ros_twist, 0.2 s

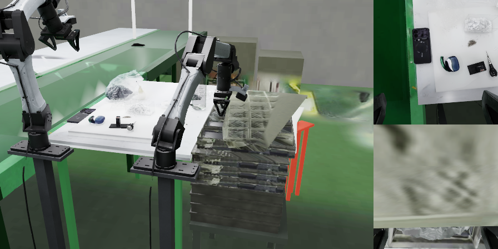R 460 -328 70, 2 0 -100, -100 -7 -2, 98. L 276 271 328, 50 -1 -87, 0 -100 1, 98. Camera -901 -545 552, 89 25 -37, 27 -96 1

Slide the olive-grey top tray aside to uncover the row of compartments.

right_twist: {linear: {x: -0.023, y: -0.080, z: -0.004}, angular: {x: 0.02, y: 0.02, z: -0.01}}
right_gripper: {position: 0.098}
left_twist: {linear: {x: 0.000, y: 0.000, z: 0.000}, angular: {x: 0.00, y: 0.00, z: 0.00}}
left_gripper: {position: 0.098}
